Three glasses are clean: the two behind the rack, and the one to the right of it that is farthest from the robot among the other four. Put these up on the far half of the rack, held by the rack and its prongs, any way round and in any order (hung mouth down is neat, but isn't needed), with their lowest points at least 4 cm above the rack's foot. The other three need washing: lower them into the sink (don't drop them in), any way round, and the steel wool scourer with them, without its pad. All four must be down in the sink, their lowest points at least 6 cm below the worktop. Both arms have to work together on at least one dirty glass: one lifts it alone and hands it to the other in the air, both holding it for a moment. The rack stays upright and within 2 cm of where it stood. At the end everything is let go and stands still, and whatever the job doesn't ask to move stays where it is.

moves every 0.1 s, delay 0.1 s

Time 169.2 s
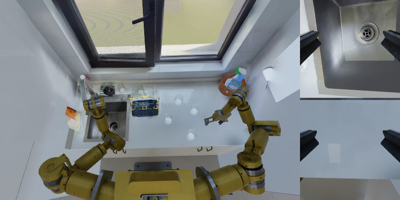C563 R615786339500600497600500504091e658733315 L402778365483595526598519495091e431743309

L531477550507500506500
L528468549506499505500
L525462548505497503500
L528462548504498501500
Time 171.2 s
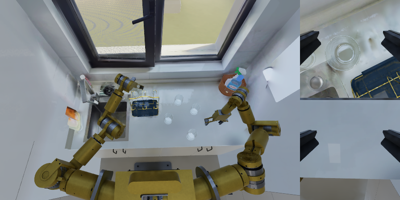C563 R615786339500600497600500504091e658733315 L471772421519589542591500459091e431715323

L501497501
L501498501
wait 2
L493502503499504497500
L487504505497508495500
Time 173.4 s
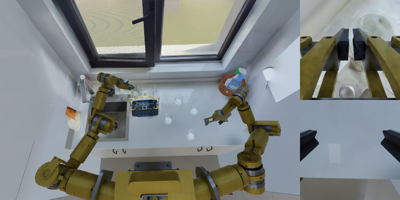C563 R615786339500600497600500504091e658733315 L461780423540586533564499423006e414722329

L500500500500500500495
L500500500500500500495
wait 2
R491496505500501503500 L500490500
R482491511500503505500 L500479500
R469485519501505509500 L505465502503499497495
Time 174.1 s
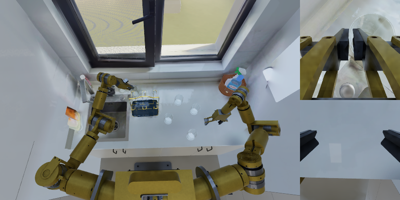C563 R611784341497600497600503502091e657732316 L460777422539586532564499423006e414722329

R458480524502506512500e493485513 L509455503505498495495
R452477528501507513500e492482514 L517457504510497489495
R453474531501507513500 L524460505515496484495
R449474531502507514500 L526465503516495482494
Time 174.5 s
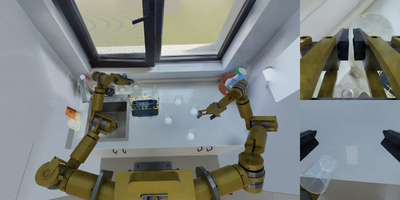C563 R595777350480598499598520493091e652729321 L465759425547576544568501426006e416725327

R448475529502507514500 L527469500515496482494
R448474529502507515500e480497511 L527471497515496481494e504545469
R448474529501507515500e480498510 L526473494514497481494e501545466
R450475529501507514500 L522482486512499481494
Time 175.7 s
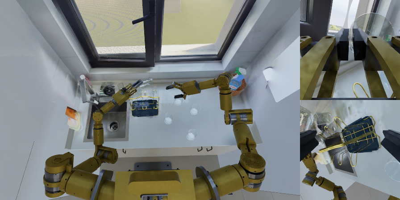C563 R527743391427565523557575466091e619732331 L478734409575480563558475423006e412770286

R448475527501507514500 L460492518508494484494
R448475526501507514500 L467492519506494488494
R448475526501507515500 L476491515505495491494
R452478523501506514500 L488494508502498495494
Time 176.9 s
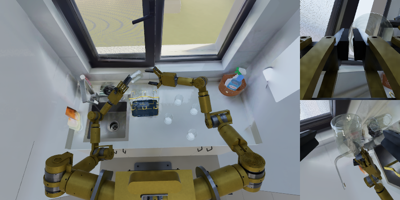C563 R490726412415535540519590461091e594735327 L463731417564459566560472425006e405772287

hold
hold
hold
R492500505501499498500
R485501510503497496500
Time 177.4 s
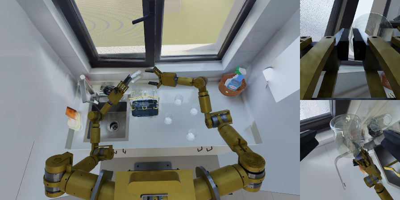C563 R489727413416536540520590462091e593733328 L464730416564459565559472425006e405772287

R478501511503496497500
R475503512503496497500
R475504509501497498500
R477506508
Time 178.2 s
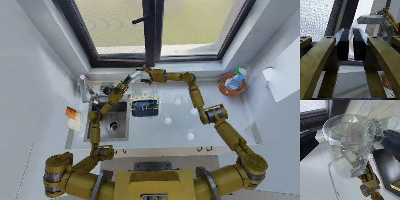C563 R474731420415538536527590467086e583721330 L464730416564459565559472425006e405772287

R499499499500500500460
R500500500500500500460
R500500500500500500460
R500500500500500500460
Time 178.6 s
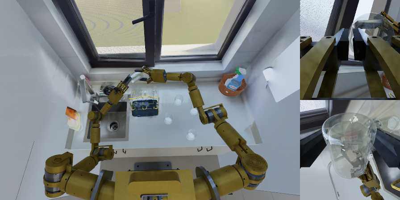C563 R474731420415539536527590467065e582721330 L464730417564459565560472425006e405772287

L499500500500500500524
L500500500500500500524
L500500500500500500520
hold
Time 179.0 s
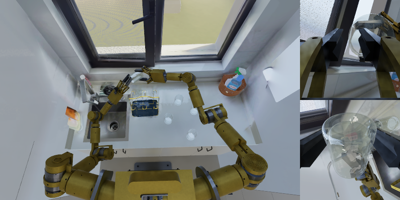C563 R474731420415539537527590467065e582721330 L463730417564459565560472425028e404772286

L493504493e489505492
L486509486e485508486
L479517480499499502521
L474519476499499503521
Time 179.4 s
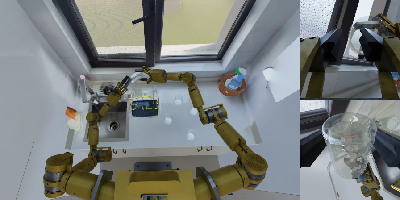C563 R474731420415539537527590467065e582720330 L458732412563459566560472425036e399774282

R501497499503499497490 L477518480498499509533
R502494497506497493490 L480515487496499514522
R504489495510495488490 L481511487495498520534
R505485494514493484490 L479513488494497524523
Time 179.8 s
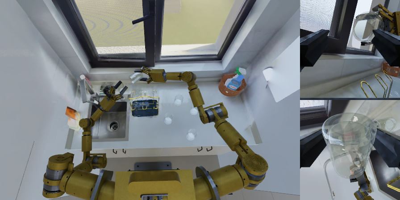C563 R474730418418544536537589475065e582716331 L449738405568476569565478428075e387777274

R506485494516492482490 L478513489494496525515
R507487494516493481490 L477515492493495524500
R507492493516493481490 L476519499492490520500
R506496493516492481490 L475524507490485516500e525503504
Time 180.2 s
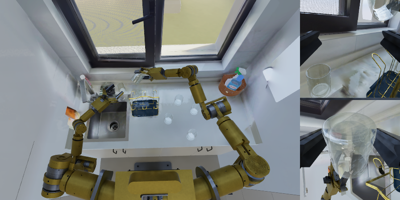C563 R478726416428557539563578501065e582707333 L438747403563509577578493437089e378776273

R506505493516492481490 L483527512489482508500
R506512492516492481490 L487528518490480502500
R506521492516492481490 L496528520487482503500
R506526493516492481490 L501525521483484504500
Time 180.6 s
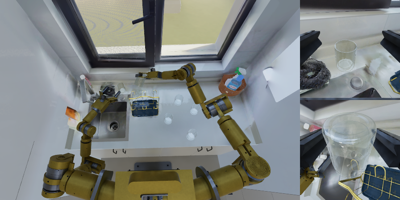C563 R481730413441566547580553527065e582704332 L429762409537531588593492464089e393775277

R506529492514492482490 L505515521482489506500
R505528492513493483490 L508508521481492507500e516466566
R503523494510495487490 L506503521480494509500e509456572
R502517495507496491490 L503502521479497511500
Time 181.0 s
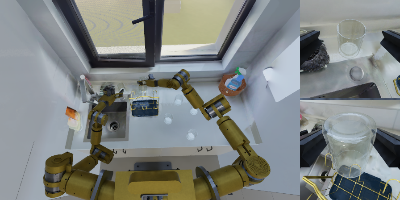C563 R484742411452569554586526543065e582708332 L432771416520561576598493480089e407763298

R501509498504498496490 L504497520481497509500
R500503499 L505496518483498508500
L506492515488500505500
L503493511491500504500
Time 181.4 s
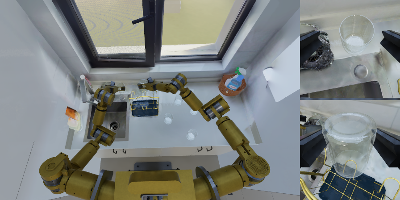C563 R483744409453569556586521546065e582710331 L433772422511579560599499484089e411745318

L501496505496499502500
L501495502e496494505
Le494499502
hold
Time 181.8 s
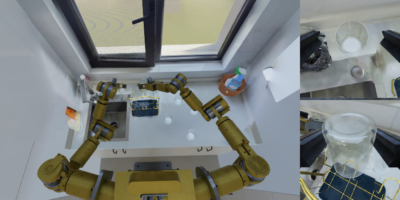C563 R483744409453569556586521546065e582710331 L435770424509583555599500484089e412736323

hold
hold
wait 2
R500506498497500499490 L502509501
R500513495495500498490 L504518502
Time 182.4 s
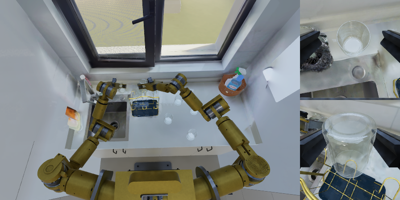C563 R484746410454570555587521545065e582710331 L435771424509583555599500484089e411737323

R499517493493501498490 L504524503
R499520491493501499490 L503525505
R499519492493501499490 L501523506
R499520494493501498490 L501521506
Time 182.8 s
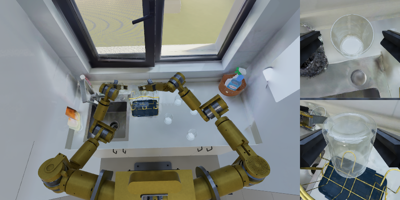C563 R485754407457576548588523541065e579708330 L436781427509583555599500484089e410740321

R499519496494501499490 L501518505e494501501
R499517497494501499490 L500516504e493500502
R500516498495500499490 L497509503499500501460
R499513498496500500490 L499503500499500500460
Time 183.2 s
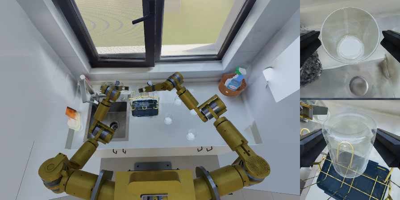C563 R484761405459581542589525538065e576707329 L436788428509584554599500484079e409741320

R500507499 L500500500500500500460
R500502499 L500500500500500500460
L500499500500500500460
L500499500500500500460
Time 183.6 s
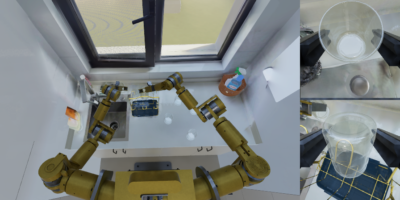C563 R484763405459582540589526538065e575707329 L436788428509584554599500484066e409741321

L500500500
R500500500500500500514
R500500500500500500513
R500500500500500500512
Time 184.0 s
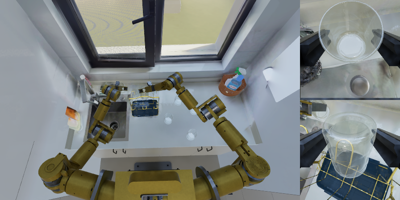C563 R484763405459582540589526538073e575707329 L436788428509584554599500484066e409741321

hold
R502491499 L500489501
R505481497 L500478500
R507471498500501501514 L507466503502500496490
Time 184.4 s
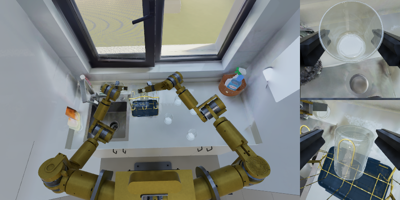C563 R484759404459582540589526538077e576705329 L436784428509584554599500484066e409739321

R509467499499502501514 L513459504504500493490
R504473501496505506510 L524464506507499487490
R498480502494508511500 L534470508509499481490
R496485503492512514500 L538475505509499478490e497522487
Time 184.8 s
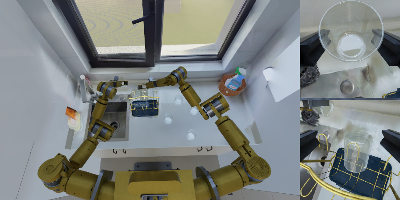C563 R486748404455580539589534532089e577702331 L443769431520577561598487485066e409739322

R494485504490514517500 L539475503510499477490e498527482
R494486504489514518500 L534476493511500479490
R495487504488515518500 L531477484512500479490
R494486504488515518500 L524480474512500481490
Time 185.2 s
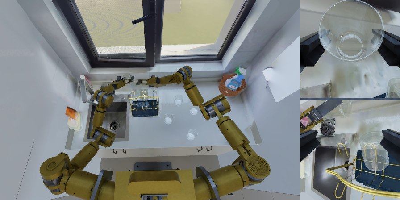C563 R482741405442573537579562502089e581708332 L461754431544550575587456479066e409752310

R493486504488514519500 L515486466510500484490
R494487503489514519500 L505484470510501482490e484537454
R495488503489515518500 L498481475511501480490e477534454
R494488503488514518500 L489483482511500480490
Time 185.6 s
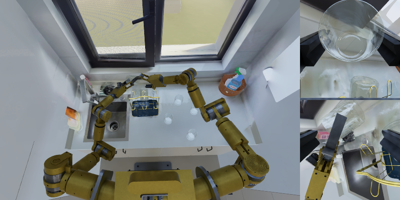C563 R479733406431561540555579473089e583716331 L465742420555521581571438468066e408767292

R493487503488514518500 L488482487510499478490
R493487503489514517500 L487482491508499480490
R493489502490513516500 L487484493507500481490e476512477
R494493500493509512500 L489488496506500486490e475508486
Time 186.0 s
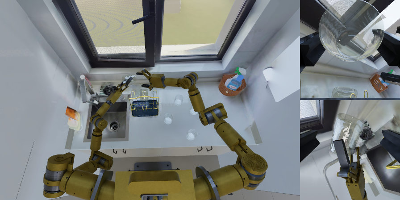C563 R476727408426549546524583450089e582724328 L460730416555489583549424457066e402774279

R496496499495506508500 L493498497504500492490
R498498500497503504500 L497498499502500496490
hold
hold
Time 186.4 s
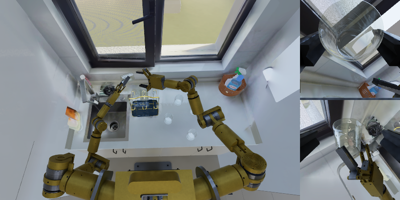C563 R475725408425546548515582446089e580728326 L458729415554482582543422454066e397776276

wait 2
R492503504500498500500
R483505509501497500500
R478509512500497500500
R474509513500497500500
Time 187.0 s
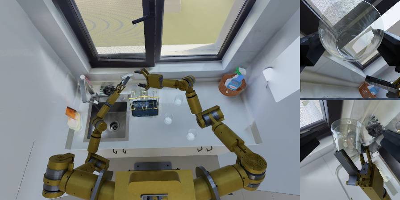C563 R471728411424546547517583447089e579726326 L458729415554482582543422454066e397776276

R476509512
R478510510
R482508508
R485508506
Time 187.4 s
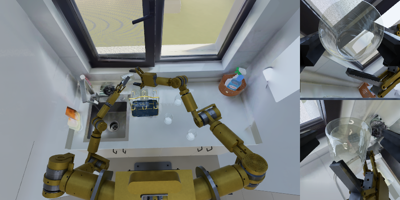C563 R461733417423545545518583447089e572719325 L458729415554482582543422454066e397776276

R491503503500500500460
R497500500500500500460
R500499500500500500460
R500500500500500500460
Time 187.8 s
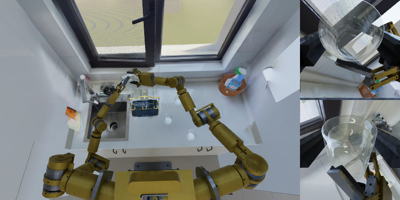C563 R458734418423545545518583447067e570716325 L458729415554482582543422454066e397776276

R500500500500500500460
R500500500500500500460
L500500500500500500523
L499500500500500500523
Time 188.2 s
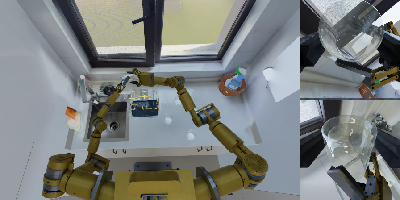C563 R458734418423545545518583447067e570716325 L458729415554482582543422454066e397776276

L500500500500500500521
L500501500500500500506
L494503491
L487505482
